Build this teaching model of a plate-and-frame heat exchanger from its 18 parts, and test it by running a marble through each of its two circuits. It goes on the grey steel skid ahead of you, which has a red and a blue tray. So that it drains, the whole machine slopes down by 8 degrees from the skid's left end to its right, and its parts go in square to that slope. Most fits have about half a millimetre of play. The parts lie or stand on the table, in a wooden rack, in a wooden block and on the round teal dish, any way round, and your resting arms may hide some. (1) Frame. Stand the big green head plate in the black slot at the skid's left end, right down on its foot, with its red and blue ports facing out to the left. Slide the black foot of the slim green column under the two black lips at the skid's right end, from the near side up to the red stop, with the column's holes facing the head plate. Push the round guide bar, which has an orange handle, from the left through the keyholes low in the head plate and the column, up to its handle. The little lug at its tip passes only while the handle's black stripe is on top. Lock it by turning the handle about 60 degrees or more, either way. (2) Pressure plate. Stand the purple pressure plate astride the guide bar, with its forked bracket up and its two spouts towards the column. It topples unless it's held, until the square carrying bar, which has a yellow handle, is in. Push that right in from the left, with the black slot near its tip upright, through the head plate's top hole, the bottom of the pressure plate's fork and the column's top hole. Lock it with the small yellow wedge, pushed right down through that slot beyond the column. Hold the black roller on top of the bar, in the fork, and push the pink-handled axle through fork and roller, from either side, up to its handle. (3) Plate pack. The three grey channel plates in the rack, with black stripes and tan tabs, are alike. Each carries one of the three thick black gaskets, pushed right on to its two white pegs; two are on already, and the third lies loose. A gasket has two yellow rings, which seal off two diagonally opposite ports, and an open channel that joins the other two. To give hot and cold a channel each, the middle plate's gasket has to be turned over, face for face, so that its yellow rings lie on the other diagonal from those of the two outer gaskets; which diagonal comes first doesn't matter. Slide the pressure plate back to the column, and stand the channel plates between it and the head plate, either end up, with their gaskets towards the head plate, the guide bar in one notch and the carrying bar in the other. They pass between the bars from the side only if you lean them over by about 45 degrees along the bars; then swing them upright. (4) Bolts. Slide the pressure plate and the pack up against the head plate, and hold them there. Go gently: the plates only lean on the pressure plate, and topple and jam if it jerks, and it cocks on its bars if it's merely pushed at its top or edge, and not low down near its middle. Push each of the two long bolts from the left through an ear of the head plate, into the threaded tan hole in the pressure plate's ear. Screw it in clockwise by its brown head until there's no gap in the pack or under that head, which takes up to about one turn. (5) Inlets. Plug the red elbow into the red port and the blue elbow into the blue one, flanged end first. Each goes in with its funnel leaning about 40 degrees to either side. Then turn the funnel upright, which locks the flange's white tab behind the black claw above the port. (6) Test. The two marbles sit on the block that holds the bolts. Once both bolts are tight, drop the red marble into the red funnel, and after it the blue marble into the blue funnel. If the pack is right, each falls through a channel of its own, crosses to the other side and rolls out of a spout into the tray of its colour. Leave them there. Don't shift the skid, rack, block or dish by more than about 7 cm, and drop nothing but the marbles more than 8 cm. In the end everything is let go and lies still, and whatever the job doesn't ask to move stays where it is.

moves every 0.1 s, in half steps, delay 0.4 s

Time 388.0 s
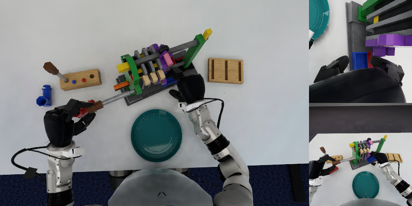C578 R514659300441573535472441576044e559645232 L455635273559549564501420560025e443638195

L506504502539508518490
L508504500539508518490
L508502500539508520490
L508502502537506520490
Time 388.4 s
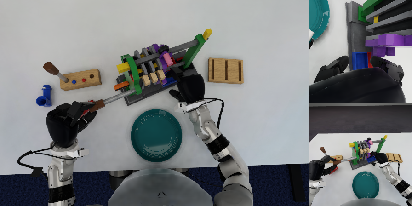C578 R514659300441573535472441576045e559645232 L456635274557540572511410542025e444639198

L504504502537506520490
L502504504527504513490
L502504504516502509490
L502502502494498498490
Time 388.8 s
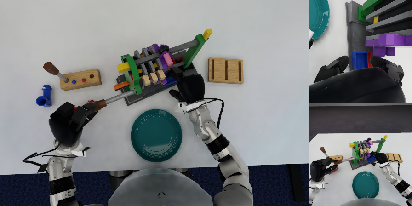C578 R514659300441573535472441576045e559645232 L458635274556528578523404518025e444641202

L504502502478496491490
L506500502467496484490
L506498504463496484490
L504498504461494482490
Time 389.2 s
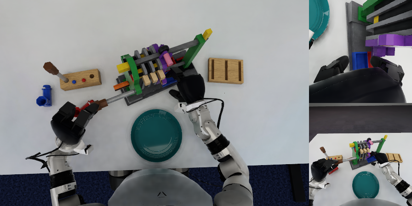C578 R514659300441573535472441576045e559645232 L458635274556520580530405503025e444641205

L504498504459494482490
L506500504459494480490
L506500504459494480490
L506500504459494480490
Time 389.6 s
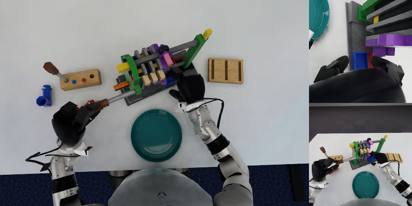C578 R514659300441573535472441576045e559645232 L459636274556530577522405521025e446641202

L506500502459494480490
L506502502459494480490
L506500502459496480490
L508500502457496480490
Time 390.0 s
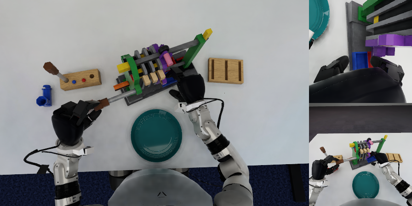C578 R514659300441573535472441576045e559645232 L459636275557542571510411544025e447641198

L508500502457494478490e510508510
L508502502459494480490e509510516
L506502502459494480490
L506500500461496482490
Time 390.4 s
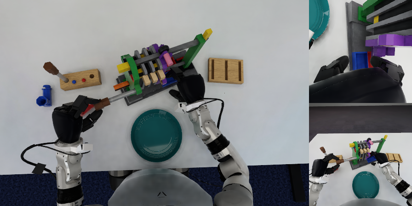C578 R514659300441573535472441576045e559645232 L460636275560553560497426567025e448642198

L506500500463494480490
L504500500471496485490
L504500500479498489490
L504500500490500496490
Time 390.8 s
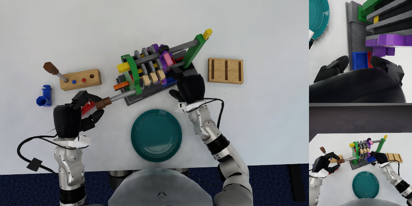C578 R514659300441573535472441576045e559645232 L461636276564559550488443581025e449643200

L504498500
L504498500
L504498500
L504498500
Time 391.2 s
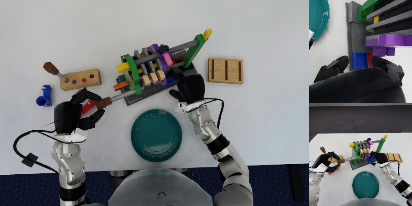C578 R514659300441573535472441576045e559645232 L461636276568561542481459589025e448643204

L504498500
hold
hold
L504498500496500500490
L506500502492500498490
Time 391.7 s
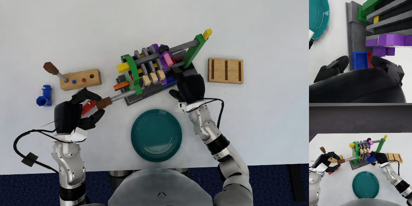C578 R514659300441573535472441576045e559645232 L461636276568561542481460589025e448643204

L510502504486498495490
L512504505482496493490
L508506502484496495490
L508506504484496495490
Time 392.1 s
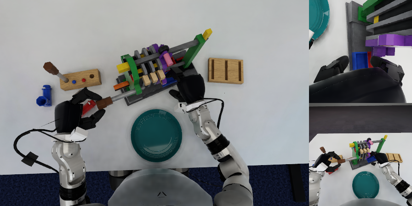C578 R514659300441573535472441576045e559645232 L462636276568561540481461590025e448643206

L510506504482496493490
L510508504482496493490
L510508504482496493490
L512508507480496493490
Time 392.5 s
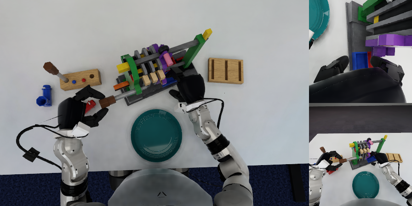C578 R514659300441573535472441576045e559645232 L464636277570562536479469593025e447643210

L510508504482496493490
L510508504482496493490
L512508505480496493490
L512508505482496493490e509498530
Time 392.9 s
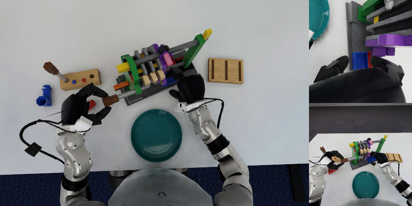C578 R514659300441573535472441576045e559645232 L466636278572562532477478595025e446643214

L512508505480496493490e511498531
L512508507480496491490
L510508506482496493490
L510508506482496493490
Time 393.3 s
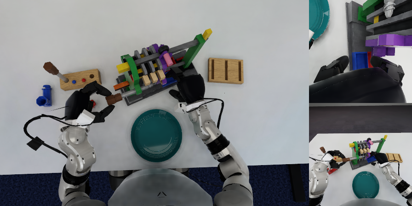C578 R514659300441573535472441576045e559645232 L469636279574562527475488596025e446641220

L512508507480496493490
L512508507482496493490
L512510507482496493490
L512508507482496493490
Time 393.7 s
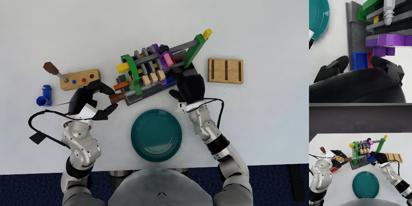C578 R514659300441573535472441576045e559645232 L471637280576561522473499596025e447640226

L512508507484496493490e513498521
L512508507484496493490e515500519
L512508507486496493490
L510506506486496495490
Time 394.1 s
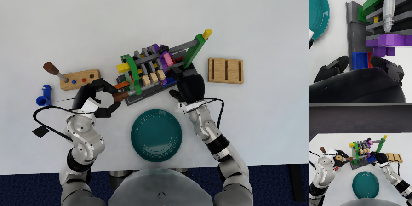C578 R514659300441573535472441576045e559645232 L473637281579559518472509595025e447638230

L512506507486496495490
L514506509486496495490
L512506507488498495490
L510506506492498498490
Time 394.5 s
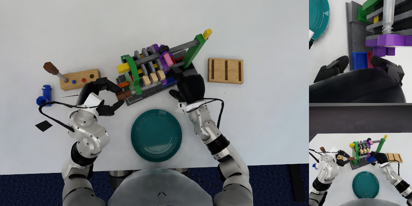C578 R514659300441573534472441576045e559645232 L475638282580558514471517594025e449637234

L508504504492498498490
L506504504
L504504504
L502502502
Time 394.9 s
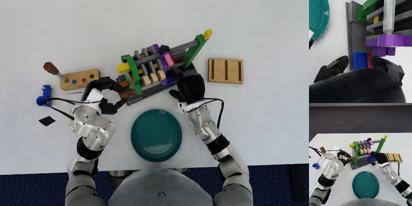C578 R514659300441573534472441576045e559645232 L477638283582556512470524592025e452637236

L500500500
hold
hold
hold
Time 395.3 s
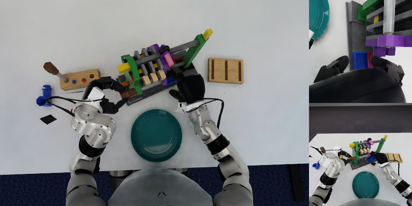C578 R514659300441573535472441576045e559645232 L478638283582556511470526592025e453637237

hold
L502500500506502502490
L502500500512502505490
L504500500524504509490
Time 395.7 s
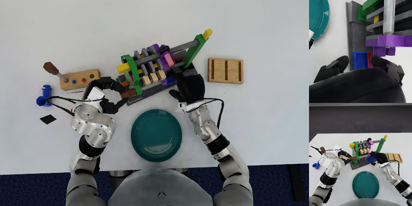C578 R514659300441573534472441576045e559645232 L478638283582556511470526592025e453638237

L504500500531506514490
L502498500537506518490e546538454
L504498500539508520490e540532450
L502498500541508520490
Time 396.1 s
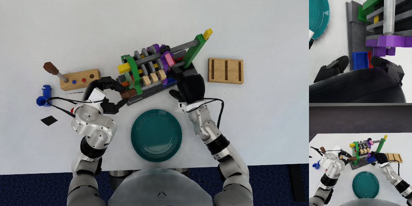C578 R514659300441573535472441576045e559645232 L478638283581557513470522593025e455639235

L502498500543508520490
L504498500543508518490
L504500498541508518490
L504500498541508518490
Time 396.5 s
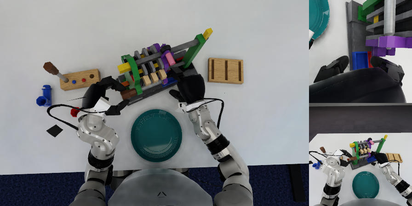C578 R514659300441573535472441576045e559645232 L478639283576561524472498596025e461645228

L504500498539510518490
L504500498539510518490
L504500498539510518490
L506502498541508516490
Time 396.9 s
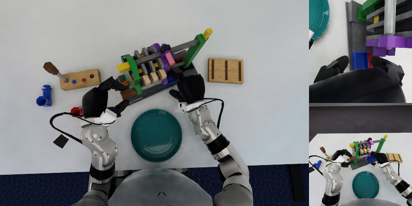C578 R514659300441573535472441576045e559645232 L478639284569563537478470593025e463648218

L506502498541508516490
L504502498539508516490
L504502496539508516490
L504504496539508516490
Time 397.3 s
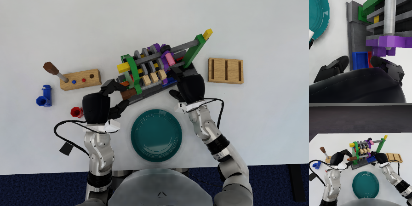C578 R514659300441573534472441576045e559645232 L478638284563560549487446583025e461648211

L504504496539508516490
L504504498539508518490
L502504498539508518490
L502504498539508518490
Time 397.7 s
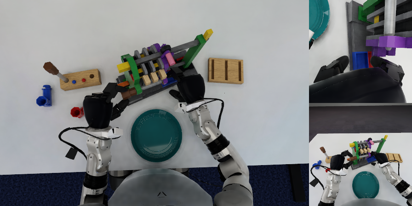C578 R514659300441573534472441576045e559645232 L478639284559553561497426567025e458647207

L502504496539508518490
L502504496539506518490
L502504498539506518490
L502504498539506518490
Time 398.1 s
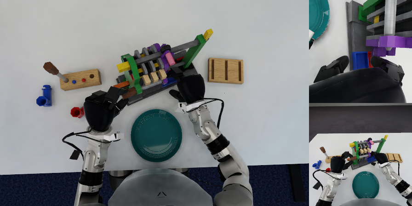C578 R514659300441573535472441576045e559645232 L478638284556543571509412546025e454646207

L500504498539506520490
L500506498539506520490
L500504500539506520490
L500504500537506518490
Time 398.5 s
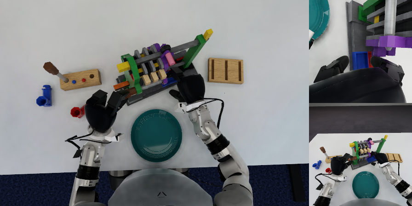C578 R514659300441573535472441576045e559645232 L478638284555528579522404519025e451645210

L500504498535506518490
L502504498527506513490
L502504498520504509490
L500504498508502504490
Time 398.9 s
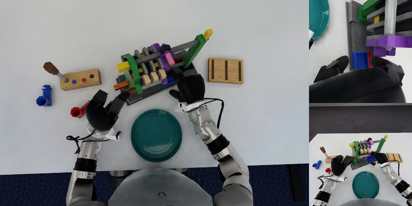C578 R514659300441573535472441576045e559645232 L478638284555516582532405497025e450644214

hold
hold
hold
hold
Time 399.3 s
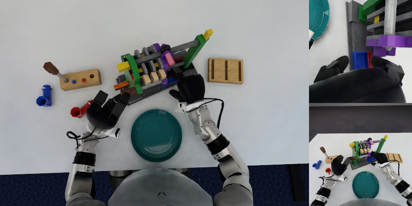C578 R514659300441573535472442576045e559645232 L478639284557506582539410480025e449644218

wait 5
L500500500500500500514
L500500500500500500509
L500500500494498498520
L500500500488498495518
L498498500479496489519
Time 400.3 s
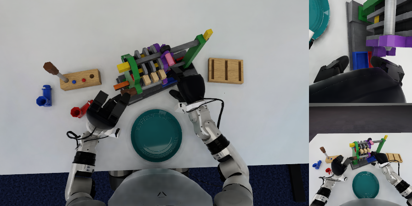C578 R514659300441573534472442576045e559645232 L479639284557506582539410480025e449644218

L498494500471494483514
L496490500467492478511
L496488500465492476508
L494486500463492476507
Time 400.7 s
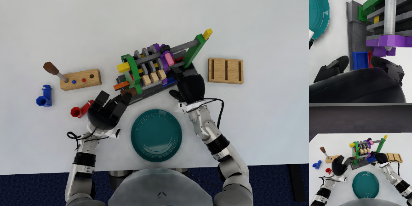C578 R514659300441573534472442576045e559645232 L479640284557512581540409485034e449644217

L494486500463492476506
L494486500465492476505
L492488502465490476505
L492488502463490476505
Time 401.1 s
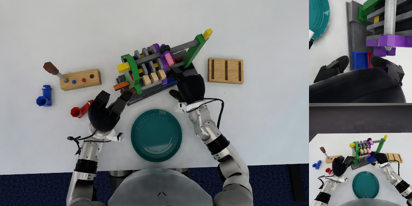C578 R514659300441573534472442576045e559645232 L480641284556525579531405508041e450645212

L492488502463490478505
L492488502463490478505e529508485
L492490502463490478505e531510489
L490490500463488478500
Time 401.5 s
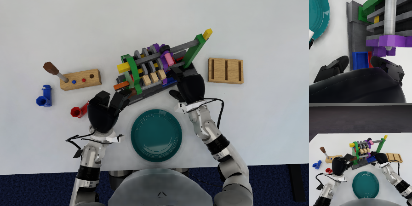C578 R514659300441573534472442576045e559645232 L480640283557537573519407532042e452646208

L492490500463490480500
L492490500463490478500
L492492500463490478500
L494492500463490478500
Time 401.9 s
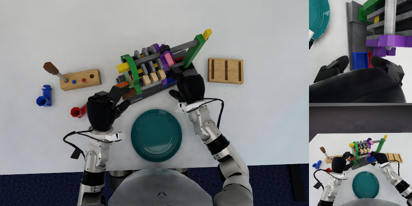C578 R514659300441573534472441576045e559645232 L480640284558548565507417555042e457647206

L494490500463490478500
L494490500463490478500
L494492500463488478500
L494494500461488480500
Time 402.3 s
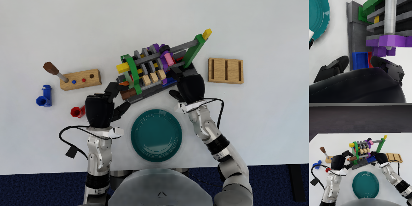C578 R514659300441573534472441576045e559645232 L479640283561557555496433574043e461648207

L494494500461488480500
L496494498461490480500
L496498498461490480500
L496498500461490480500
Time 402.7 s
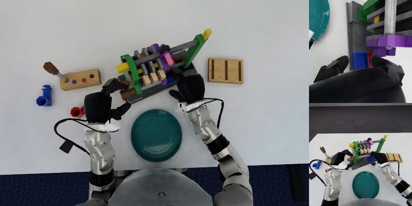C578 R514659300441573534472441576045e559645232 L479640283566562542486455588043e464649213

L498500500461488480500
L498502500461488480500
L496504500461488482500
L496502500465490484495
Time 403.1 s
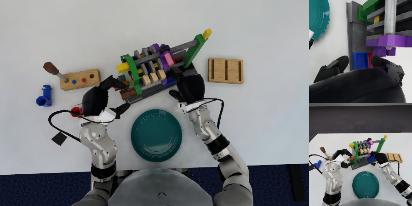C578 R514659300441573534472441576045e559645232 L479638283573562528477483596043e465647222

L498502502471492487495
L498502502482494491476
L498502502492496496477
L498500502498496500473
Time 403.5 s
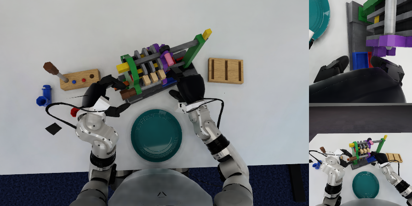C578 R514659300441573534472441576045e559645232 L479638283578560518473506596043e463645230

L500498502500498500483
L500496504502498500486e510502500
L500496504502498500486e510502500
L500498502502498502486
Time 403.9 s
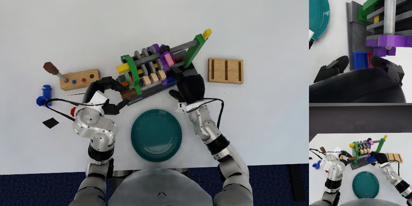C578 R514659300441573534472442576045e559645232 L478639283581558513471518594026e462643233

hold
hold
hold
hold
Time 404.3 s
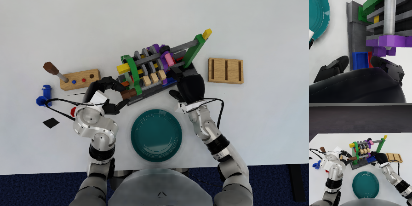C578 R514659300441573534472442576045e559645232 L478639283581558514471518594025e463643233

hold
hold
hold
hold
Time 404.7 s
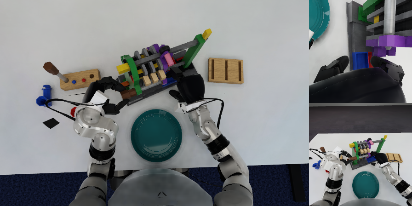C578 R514659300441573534472442576045e559645232 L478639283580558514470518594025e463643233

hold
L500500500506502502490
L502500500510502504490
L504500500520504507490
L506500500527506511490
L504500500535506516490
L506500500537508518490
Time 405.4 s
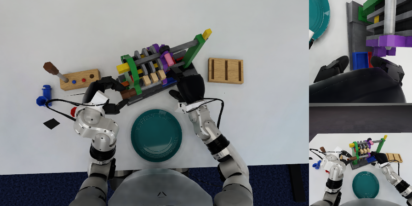C578 R514659300441573534472442576045e559645232 L478639283579559516470516594025e463643233

L504498500539508518490
L506498500539510518490
L506500500541510518490
L506500498541510518490
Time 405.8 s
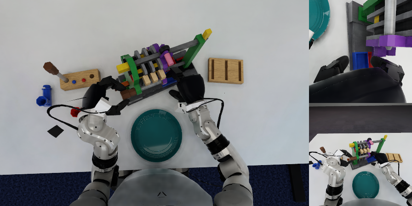C578 R514659300441573534472442576045e559645232 L478639283575561525471497596025e465646227

L504500498539510518490
L506500498537510518490
L506500498539510518490
L506502498539510516490
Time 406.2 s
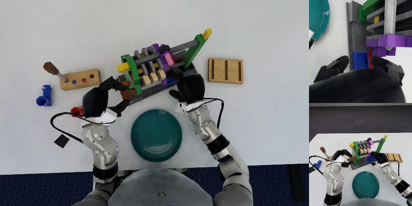C578 R514659300441573534472442576045e559645232 L478639284568562539477467592025e466648217

L506502496539510516490
L506502496537510516490
L506502496537510518490
L506504496537510518490
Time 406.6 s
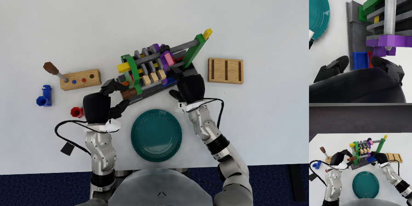C578 R514659300441573534472442576045e559645232 L478639284563560549485447583025e464649211

L506504496539510516490
L504504496539510518490
L504504496537510518490
L504504496537510518490
